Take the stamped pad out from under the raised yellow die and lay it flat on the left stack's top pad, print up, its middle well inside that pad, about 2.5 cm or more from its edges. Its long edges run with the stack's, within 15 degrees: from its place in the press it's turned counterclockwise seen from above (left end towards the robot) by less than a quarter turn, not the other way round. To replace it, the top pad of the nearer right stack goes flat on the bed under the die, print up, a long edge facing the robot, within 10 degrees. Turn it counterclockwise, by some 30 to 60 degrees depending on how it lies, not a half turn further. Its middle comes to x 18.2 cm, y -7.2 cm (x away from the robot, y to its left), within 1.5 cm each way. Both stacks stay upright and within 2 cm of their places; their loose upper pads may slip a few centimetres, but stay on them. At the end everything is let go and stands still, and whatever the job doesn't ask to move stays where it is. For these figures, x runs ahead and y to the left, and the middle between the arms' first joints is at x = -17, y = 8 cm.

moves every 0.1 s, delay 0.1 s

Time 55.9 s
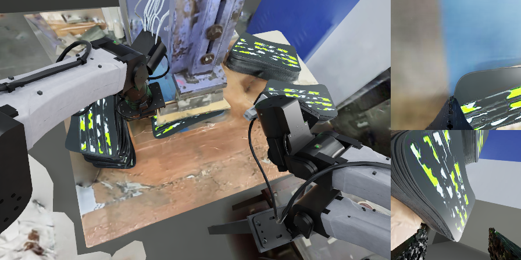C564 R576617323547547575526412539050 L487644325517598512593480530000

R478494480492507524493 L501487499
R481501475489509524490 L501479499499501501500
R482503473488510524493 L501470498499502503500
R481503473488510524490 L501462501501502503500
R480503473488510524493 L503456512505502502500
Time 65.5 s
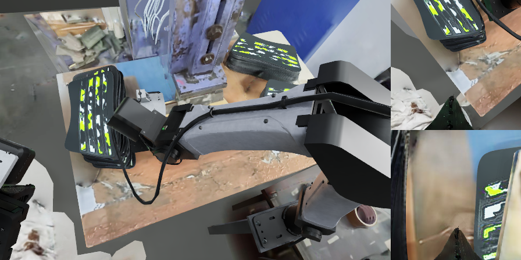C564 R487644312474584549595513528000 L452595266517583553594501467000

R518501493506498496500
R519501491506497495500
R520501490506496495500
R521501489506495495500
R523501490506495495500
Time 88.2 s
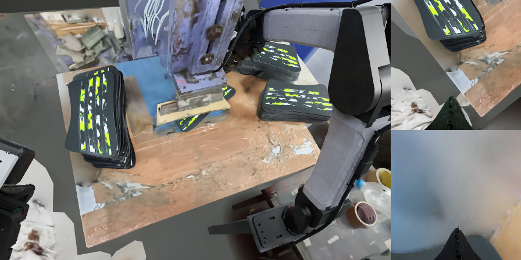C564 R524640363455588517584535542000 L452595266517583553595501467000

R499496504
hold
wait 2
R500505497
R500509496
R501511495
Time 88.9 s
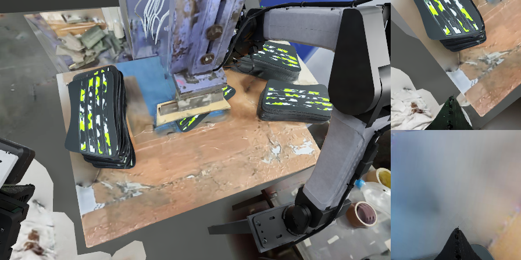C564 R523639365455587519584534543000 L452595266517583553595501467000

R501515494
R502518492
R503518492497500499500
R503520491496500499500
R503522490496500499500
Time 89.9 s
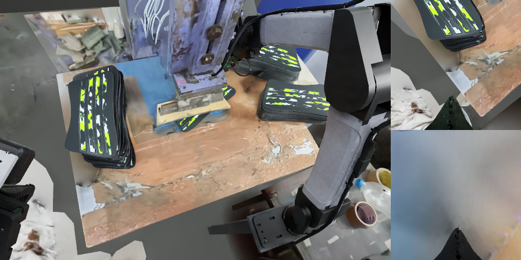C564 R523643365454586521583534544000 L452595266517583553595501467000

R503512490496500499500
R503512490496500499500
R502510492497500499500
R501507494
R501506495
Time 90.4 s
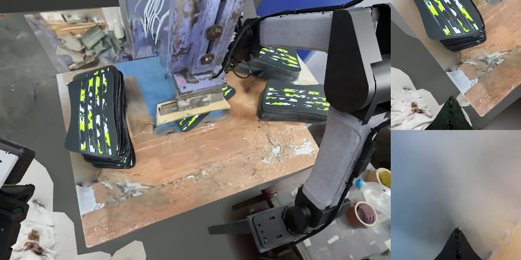C564 R523644364454587520583534544000 L452595266517583553595501467000

R502506494
R502506494
R502506494
R502506494497500499500
R502506494497500499500
R502506494497500499500
R502506494497500499500
R502506494497500499500
R502503495497500499500
R501501496497500499500
R502501494497500499500
R503501492496500498500
R504501490496500498500
R505501488496499498500
R507501487495499498500
R509501485495500497500
R512501484494500496500
R514501482493500495500
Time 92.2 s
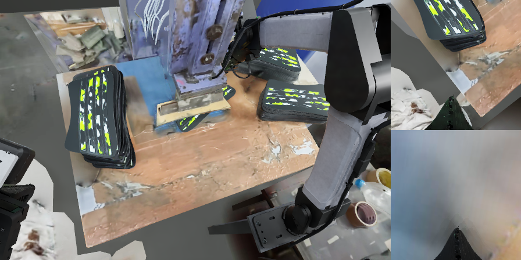C564 R523644364454586521583534544000 L452595266517583553595501467000

R517501481492500495500
R519502479491500494500
R521502476490501493500
R523502474489501492500
R525502473488501491500
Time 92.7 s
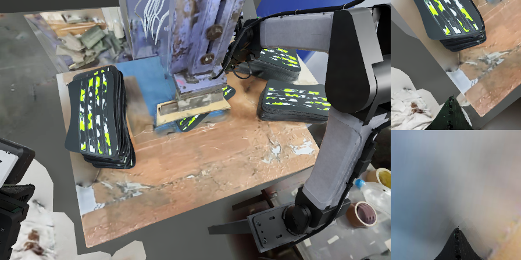C564 R524644363455587519584534543000 L452595266517583553595501467000

R526502474488502491500
R527502474487502491500
R528502473487502491500
R529502472486502490500
R530502471486503490500
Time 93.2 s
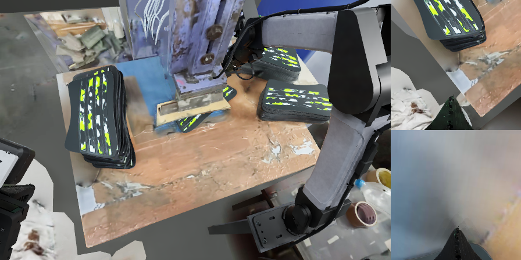C564 R526644361457589516585534541000 L452595266517583553595501467000

R530502471486503490500
R531503471486504489500
R529503472486504490500
R529503472486504490500
R530503471485504489500
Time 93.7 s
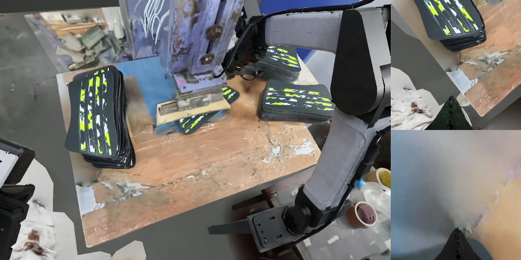C564 R528644359460591513586533539000 L452595266517583553595501467000

R530503471485505489500
R529503472486504490500
R527503474487504490500
R526504475488504491500
R525503476488503491500
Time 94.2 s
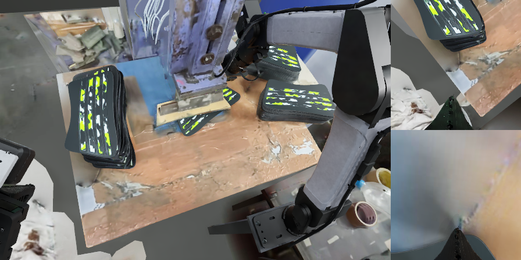C564 R530644357461591511587533537000 L452595266517583553595501467000

R525503476489503491500
R525503476489503491500
R522503478489503492500
R517503480491502493500
R511503483493501495500
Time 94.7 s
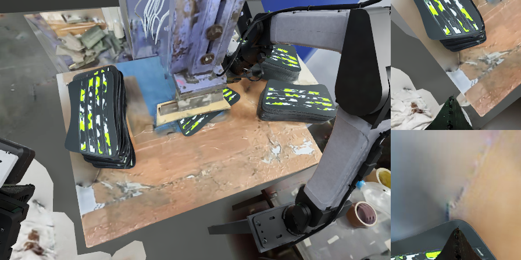C564 R534644355466594507590530533000 L452595266517583553595501467000

R506503486494500497500
R502503489495500499500
R500503491496500500500
R500502492496500500500
R499502493497499500500
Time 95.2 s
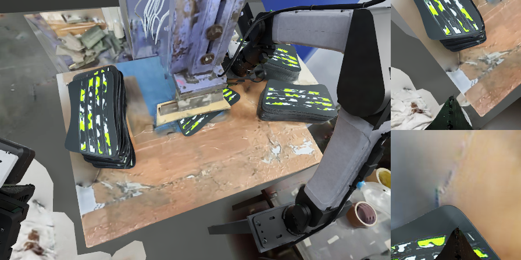C564 R536644353469595505591528532000 L452595266517583553595501467000

R499502494
R499502495
R498502496
R498502496
R498502496
R498502496
R498502496
R498502496
R498502496
R498502496
R498502496
R498502496
R497497498
R497492500
R491492505498492500500
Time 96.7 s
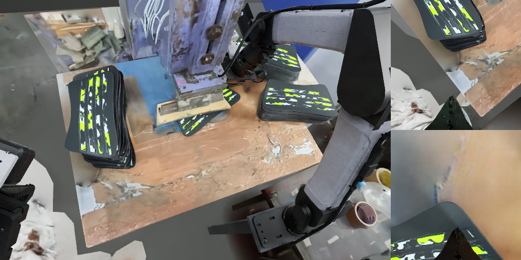C564 R537644352470595503591528531000 L452595266517583553595501467000

R484491512498485500500
R475490525502478502500
R469490534505475504500
R464489535507473506500
R461489534507472507500
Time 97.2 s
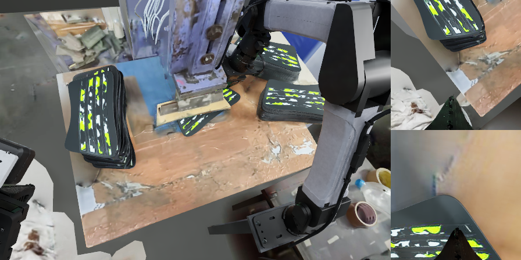C564 R536644353478597487586525545000 L452595266517583553595501467000

R467491528508479507500
R473494523508486507500
R478497518508492507500
R478499522509494508500
R477501524510496509500
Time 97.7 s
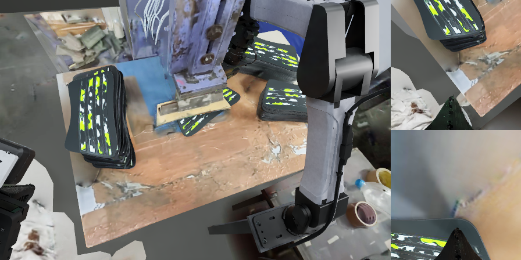C564 R533644354481596481578526556000 L452595266517583553595501467000

R477503524510496509500
R477503524510497509500
R477503524510497508500
R478503522510497508500
R480503520510497508500
R481503519510498508500
R482503517510498507500
R483503516510499507500
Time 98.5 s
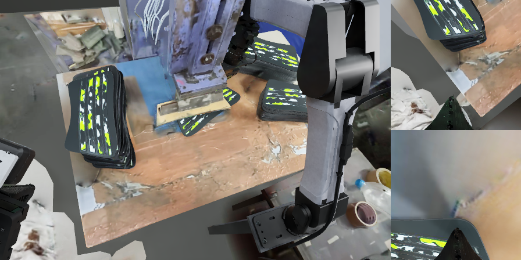C564 R533644354481596482578526557000 L452595266517583553595501467000

R485503514510499506500
R486503512509500506500
R488502511509501506500
R489502509508502505500
R491502508506503505500
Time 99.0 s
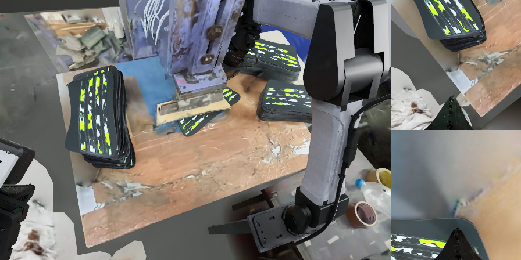C564 R533644354479597487578525558000 L452595266517583553595501467000

R493502506505504504500
R494502505505505503500
R495502503504505503500
R497503503504506503500
R498503503504506503500
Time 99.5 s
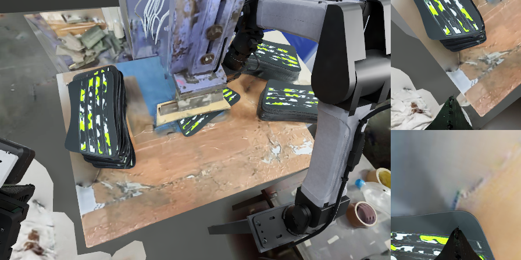C564 R534644352478597490580524555000 L452595266517583553595501467000

R499503503504506503500
R500503503503507503500
R501503503503507503500
R499503505503506503500
R500503505503505503500
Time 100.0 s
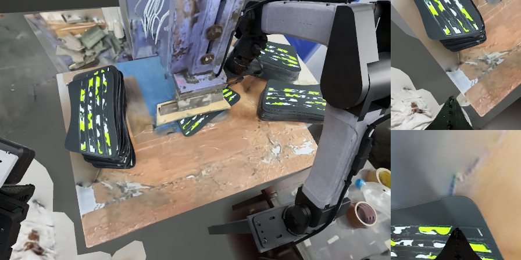C564 R536644350478597492584523550000 L452595266517583553595501467000

R500502505503505503500
R500502505503505503500
R501502504503505503500
R500502505504505503500
R499502506504505503500
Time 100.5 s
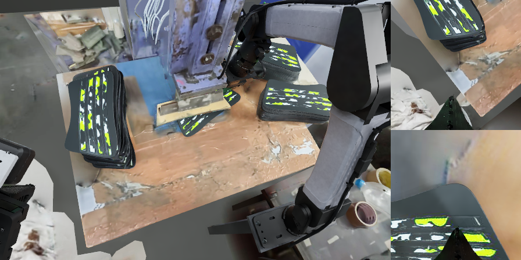C564 R538644348478597493586523546000 L452595266517583553595501467000

R498502507503504503500
R496502509503503503500
R496502510504502503500
R496502510504502503500
R496502510504501503500
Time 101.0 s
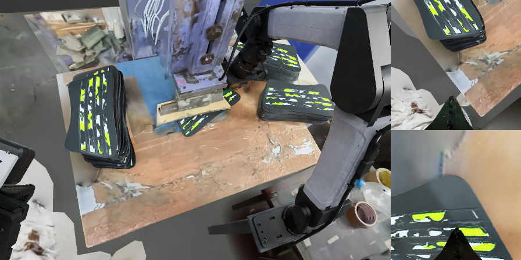C564 R538644347478597493586523545000 L452595266517583553595501467000

R496502510504501503500
R496502510504501503500
R496502510504501503500
R496502510504501503500
R496502510504501503500
R496502510504501503500
R496502510504501503500
R496502510504501503500
R497498506502501501500
R499494503500500500500
R499487504
R498480505
R487479520506497504500
R476477536512495509500
R466479549517492512500
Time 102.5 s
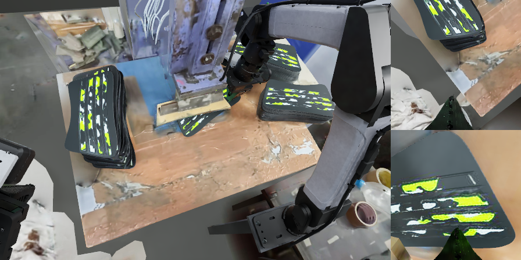C564 R542642343484598485588521543000 L452595266517583553595501467000

R462484550518491513500
R465489542515492512500
R463491539514492513500
R461490539515492513500
R461490540515492513500
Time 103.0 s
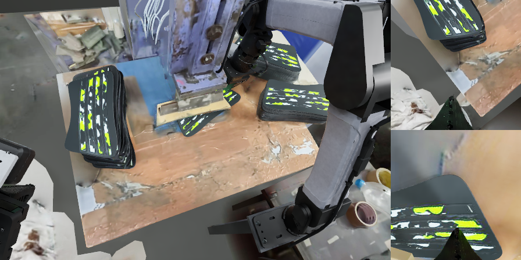C564 R539641349483598489585520549000 L452595266517583553595501467000

R461489539515493514500
R463489538515494514500
R464491536515495514500
R463492537515495514500
R462494538515495514500
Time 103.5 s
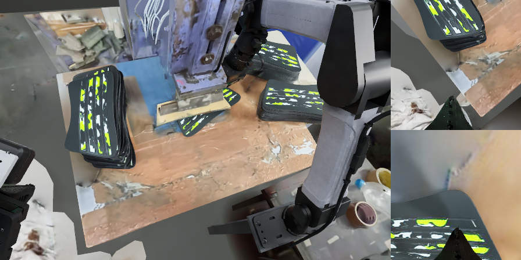C564 R537642351483598489583520552000 L452595266517583553595501467000

R462495538515495514500
R464492537515495514500
R465488537515496514500
R465488537515496514500
R465488537515496514500
R465488536515496514500
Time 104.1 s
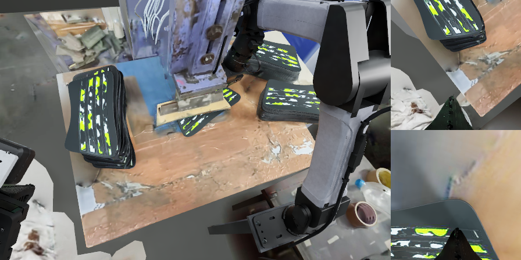C564 R536644351483598489583521552000 L452595266517583553595501467000

R466488536515496514500
R469489533514497513500
R477491526511498511500
R486495520508499507500
R492498514506499504500
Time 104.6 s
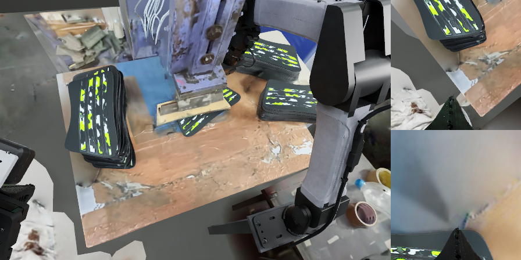C564 R528642357473596496579524557000 L452595266517583553595501467000

R496499510504500502500
R498499506503500501500
R500499503
hold
hold
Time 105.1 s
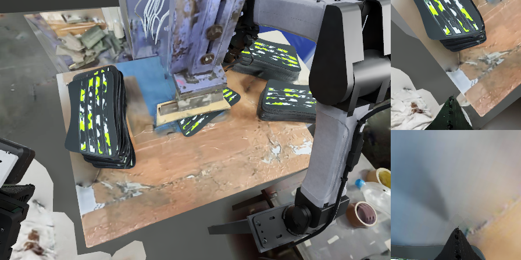C564 R527641360471596500578524558000 L452595266517583553595501467000

R502500499
R502500499
R502500499
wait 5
R501502495
R500504493
R500506490
R499503492
R498501496
R497500499
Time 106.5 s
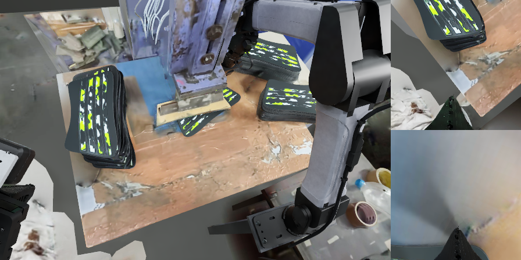C564 R528644357472596498578525558000 L452595266517583553595501467000

R497502499
R497504499
R497504499
R497504499
R497504499
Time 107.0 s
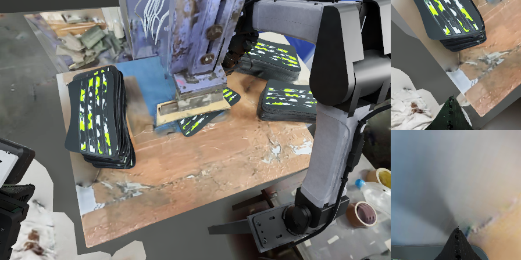C564 R528644357471596498578524558000 L452595266517583553595501467000

R497504499
R498504499
R498504499
R498504499
R498504499
R498504499
R498504499
R498504499
R498504499
R498504499
R499502499
R500500499
R502500498
R503501496
R505501494
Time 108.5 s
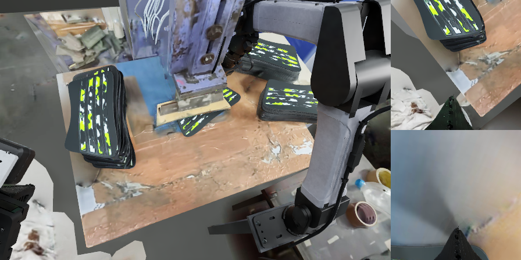C564 R528644357471596500578524558000 L452595266517583553595501467000

R507501493
R509501491498501500500
R511501490497502500500
R512501488495502500500
R513501486494503500500
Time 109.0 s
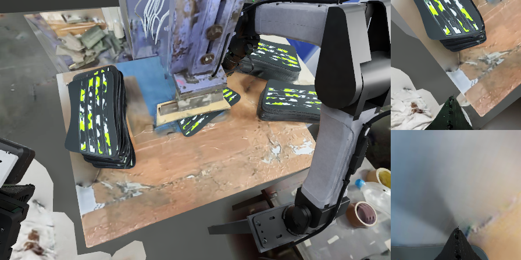C564 R528644357469595502578524559000 L452595266517583553595501467000

R515501484493503500500
R517501483492504499500
R519501482492504499500
R519501481491505499500
R518501481492504498500
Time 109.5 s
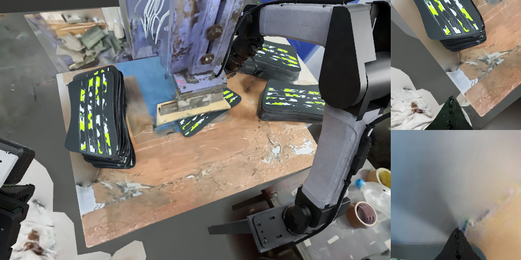C564 R530644356466594501578528556000 L452595266517583553595501467000

R517501481492504498500
R517501480491504497500
R516501481492504497500
R515501483492504497500
R514501483492504497500
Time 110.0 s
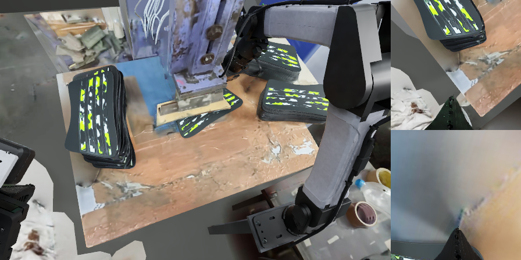C564 R531644355465594500579530554000 L452595266517583553595501467000

R514501484493503497500
R514501484493503496500
R513501484493503496500
R511501486493503496500
R509501488494502497500
